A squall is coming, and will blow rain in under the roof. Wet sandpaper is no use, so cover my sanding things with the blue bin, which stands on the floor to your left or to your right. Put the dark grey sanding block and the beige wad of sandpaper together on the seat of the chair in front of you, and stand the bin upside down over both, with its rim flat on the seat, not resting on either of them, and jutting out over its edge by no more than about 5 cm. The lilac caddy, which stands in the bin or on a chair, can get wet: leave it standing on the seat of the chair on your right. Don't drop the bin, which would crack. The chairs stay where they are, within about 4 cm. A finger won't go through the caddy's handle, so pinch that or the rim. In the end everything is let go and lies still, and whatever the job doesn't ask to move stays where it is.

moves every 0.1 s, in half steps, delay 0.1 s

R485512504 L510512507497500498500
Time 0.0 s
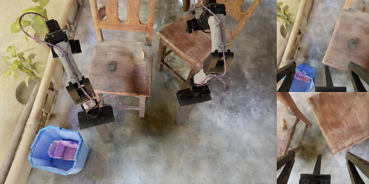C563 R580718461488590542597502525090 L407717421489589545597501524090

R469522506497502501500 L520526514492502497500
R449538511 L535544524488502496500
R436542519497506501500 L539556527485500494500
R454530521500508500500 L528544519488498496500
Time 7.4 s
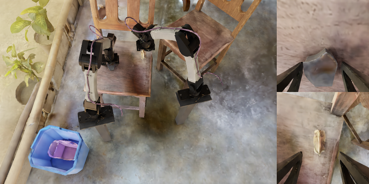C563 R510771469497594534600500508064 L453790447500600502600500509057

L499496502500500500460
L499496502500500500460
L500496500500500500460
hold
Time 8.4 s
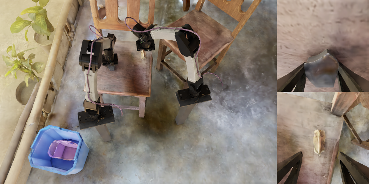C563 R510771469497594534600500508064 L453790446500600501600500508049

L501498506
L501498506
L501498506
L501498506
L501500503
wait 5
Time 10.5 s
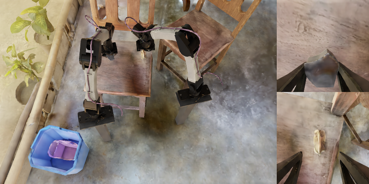C563 R510771469497594534600500508064 L452779459501600507597498525049

L495528518492472502490
L498528513494480501490
L500526500494486501490
L499528497496492499490
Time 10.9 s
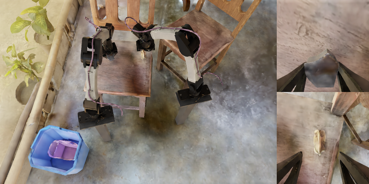C563 R510771469497594534600500508064 L451784461500600503594499535049

L501528498497494501490
L499526497
L499532494497494501490
L500536490494496501490
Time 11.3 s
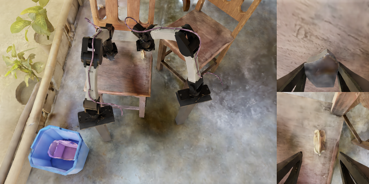C563 R510771469497594534600500508064 L451785462500600504593498536049

L500538490494496501490
L500534490494496501490
L500526490494496501490
L500522490494496501490
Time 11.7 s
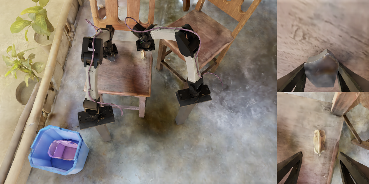C563 R510771469497594534600500508064 L451788462500600504593498536049

L500520490494496501490
L498520489494496501490
L499518487494496501490
L498516489494496501490
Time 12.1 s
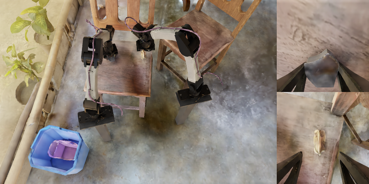C563 R510771469497594534600500508064 L451788462500600504593498536049

L500510493
L501504496
hold
hold
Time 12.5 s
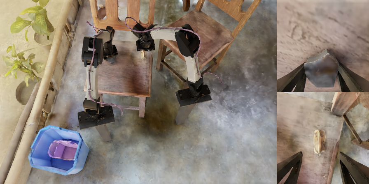C563 R510771469497594534600500508064 L451790461500600502593499538049

hold
R497518505 L501500498500500500522
R492536509 L501500498500500500522
R488554514 L501498498500500500520
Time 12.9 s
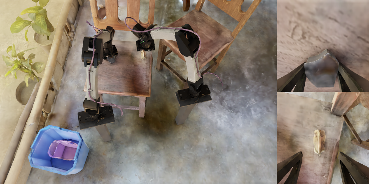C563 R510772469497594534600500508064 L451790461500600502592499538059

R487560515
R490556515502498504500 L501496503
R493538510 L501496503
R497534508 L501496503
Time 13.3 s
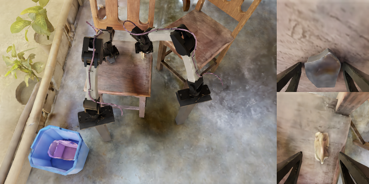C563 R508780471497594534600500509064 L451791460500600502592499538069

R499532509 L501496503
R503536507 L501496503
R505536503 L501496503
R506534502 L501496503
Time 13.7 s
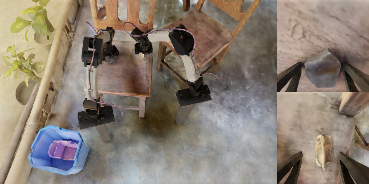C563 R507783472496594534600501509064 L451791460500600502592499538069

R505530503 L501496503
R505530503 L501496503
R506530502 L501496503
R507526500499498497495 L501496503
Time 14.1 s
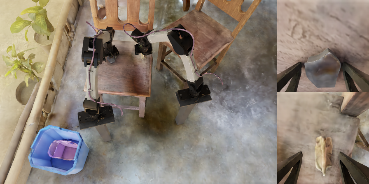C563 R507786473496594535600501509064 L451791460500600502592499538069

R506520499499498497495 L501496503
R507516500499498497495 L501496503
R506514499500498500495 L501496503
R506512499500498500495 L501496503
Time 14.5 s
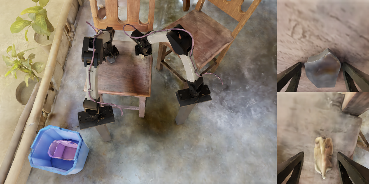C563 R507787473496594534600501509057 L451791460500600502592499538069

R506512499500498500495
R506510499499500497495 L501496503
R506506499500500500495 L501496503
R503504499500500500495
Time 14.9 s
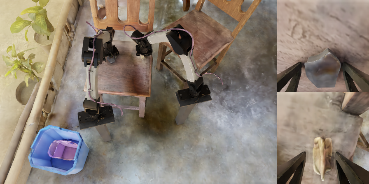C563 R508788472496594534600501509051 L451791460500600502592499538069

R503502499500500500495
R500498500500500500495
R499498502500500500495
R500498500500500500495
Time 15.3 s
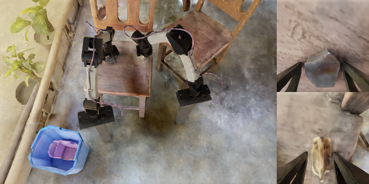C563 R508789472496594534600501510044 L451790461500600502592499538069

R499498502500500500495
R499498502500500500495
R499498502500500500495
R499498502500500500495
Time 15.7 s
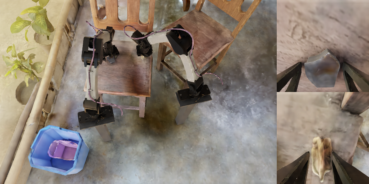C563 R508789472496594534600501510037 L451790461500600502592499538069

R500498500500500500495
R499498502500500500495
R500498500500500500495
R500498500500500500495
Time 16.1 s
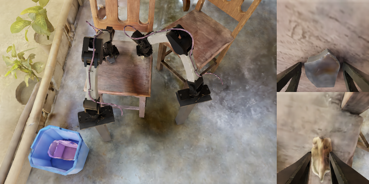C563 R508789472496594534600501510030 L451790461500600502592499538069

R497498501500500500495
R498498499500500500495
R500498500500500500495
R500498500500500500495
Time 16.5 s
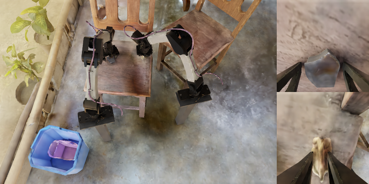C563 R508789472496594534600501510024 L451790461500600502592499538069

R500498500500500500495
R500498500500500500495
R500498500500500500495
R499498502500500500495
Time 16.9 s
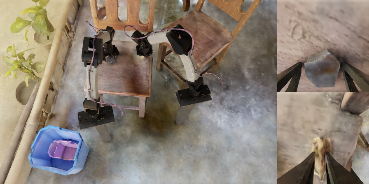C563 R508789472496594534600501510017 L451790461500600502592499538069

R497498501500500500495
R497498501500500500495
R500500500500500500495
R501502498500500500495
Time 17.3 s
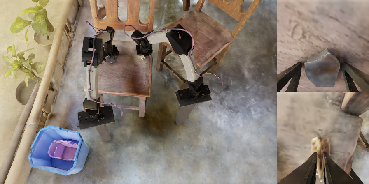C563 R508788473496594534600501510010 L451790461500600502592499538069

R501502498500500500495
R501502498500500500495
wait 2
R501502498500500500508
hold
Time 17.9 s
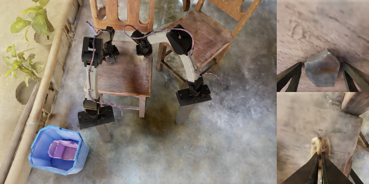C563 R508788473496594534600501510005 L451790461500600502592499538069

hold
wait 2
R501486498 L500480500
R500470500 L501460498
R496452499500496500500 L501432498
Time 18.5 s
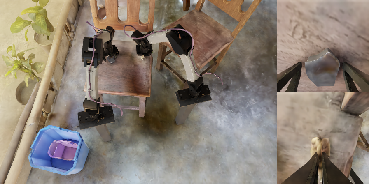C563 R508789473496594534600500510005 L451789461500600502592499538069

R489436502500490500500 L499414497
R479426502502484501500 L482418480497498501500
R472420505502478504500 L464430460493494500500
R476428503502480504500 L461454451490492500500
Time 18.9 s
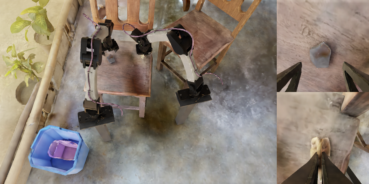C563 R507785473497595532599499513005 L451775462501600506592497539069

R474436502502478504500 L445480442487488501500
R473444501502476504500 L437506432487488501500
R468446500502472504500 L430520422486486500500
R471450499502478504500 L447518444490490500500
